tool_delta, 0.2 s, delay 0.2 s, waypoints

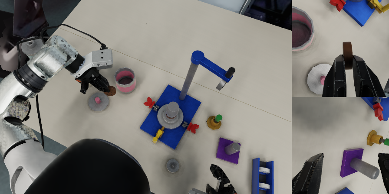R 175 613 33, -8 74 67, 10 -66 74, 61. L -115 564 277, 57 80 -19, 11 -30 -95, 10. Camera 697, 0 92 40, 100 0 0

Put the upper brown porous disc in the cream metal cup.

R464476482528483522501 L478462472520480512492
